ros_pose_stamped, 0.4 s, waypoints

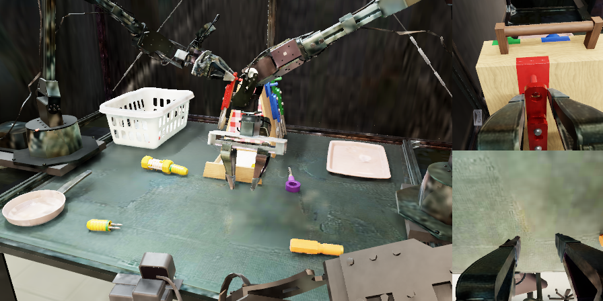R -96 -72 77, -26 0 -97, 1 -100 0, 35. L 309 85 195, 5 -95 -30, -100 -5 0, 22. Camera -727 -251 432, 87 29 -40, 32 -95 0
right_pose: {position: {x: -0.0962, y: -0.0719, z: 0.0766}, orientation: {x: -0.991, y: -0.004, z: 0.130, w: 0.002}}
right_gripper: {position: 0.0351}
left_pose: {position: {x: 0.3090, y: 0.0851, z: 0.1946}, orientation: {x: 0.585, y: -0.556, z: 0.430, w: 0.405}}
left_gripper: {position: 0.0218}

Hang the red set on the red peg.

right_gripper: {position: 0.0362}
left_pose: {position: {x: 0.3103, y: 0.0767, z: 0.1920}, orientation: {x: 0.586, y: -0.553, z: 0.435, w: 0.403}}
left_gripper: {position: 0.0000}
